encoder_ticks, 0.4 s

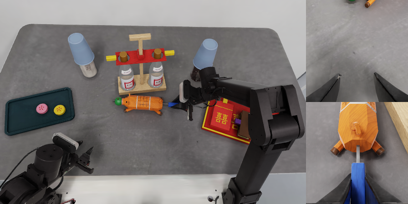R joints 9 113 65 -26 -44 -72, 358 -124 27, 4 71 -70, 100 -6 0, 16. L joints -32 18 9 -32 -3 -1, 172 202 63, 64 -35 -69, -48 -88 0, 43. Camera -2 -12 747, 46 -3 -89, -1 -100 3
2151,3329,2787,1747,1544,1234,16,1687,2254,2150,1679,2013,2040,43

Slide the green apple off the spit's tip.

2122,3255,2678,1752,1543,1192,0,1931,2765,2328,1888,2426,2494,53
